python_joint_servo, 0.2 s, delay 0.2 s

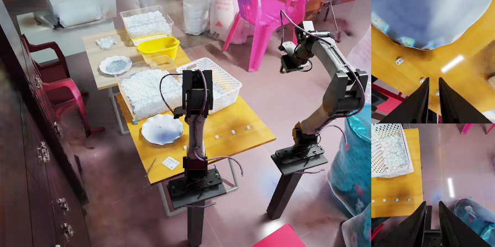R joints -12 68 72 -65 -7 -12, 274 -268 259, 48 2 -87, 3 -100 -1, 23. L joints -18 98 57 -51 0 -74, 261 142 57, -2 0 -100, 83 -56 -2, 17. Camera -559 448 991, 66 -21 -72, -31 -95 -1
right.servo_j([-0.204, 1.191, 1.255, -1.143, -0.118, -0.207])
right.gripper.move(0.023)
left.servo_j([-0.322, 1.704, 1.000, -0.888, 0.002, -1.299])
left.gripper.move(0.017)

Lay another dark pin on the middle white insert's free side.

left.servo_j([-0.122, 1.704, 1.028, -0.907, 0.005, -1.459])
